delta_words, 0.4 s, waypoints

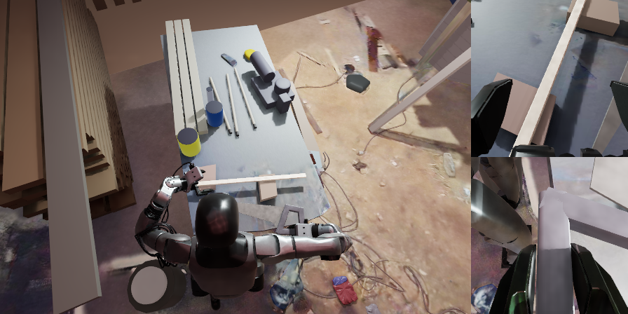R 238 1017 209, -76 64 11, 4 -13 99, 24. L -104 923 394, 76 55 36, 41 4 -91, 82. Camera 1073, 1 88 48, 100 -1 0

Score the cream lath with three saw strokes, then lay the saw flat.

R right 21 up 15 near 8 tipaway 10 cw 8 tipright 4 close 24 L right 6 down 1 away 3 tipnear 1 cw 1 tipleft 1 open 1
